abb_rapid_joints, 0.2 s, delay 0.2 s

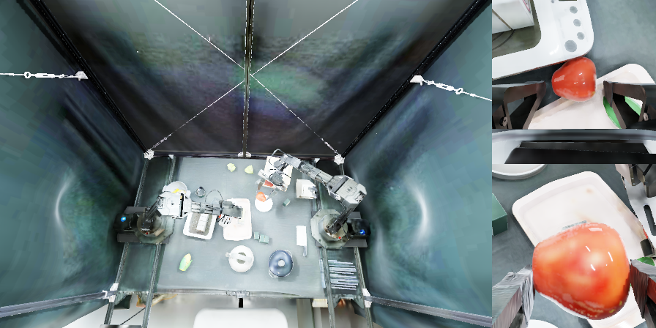R joints -47 9 16 61 86 -130, 120 -92 192, -71 51 -48, 48 85 20, 47. L joints 4 29 3 12 83 -157, 65 110 20, 19 44 -88, 91 -41 -1, 64. Camera -218 7 1238, 44 -1 -90, 2 -100 2
T_ROB_R: MoveAbsJ [-46.8,9.2,15.8,60.7,85.5,-130.3], vmax, fine, tool0;
T_ROB_R: g_MoveTo 47.4;
T_ROB_L: MoveAbsJ [4.2,28.7,2.8,12.3,82.8,-157.4], vmax, fine, tool0;
T_ROB_L: g_MoveTo 63.6;

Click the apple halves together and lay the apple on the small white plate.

T_ROB_R: g_MoveTo 41.1;
T_ROB_L: MoveAbsJ [4.1,28.1,2.9,12.1,83.3,-157.4], vmax, fine, tool0;
T_ROB_L: g_MoveTo 49.5;
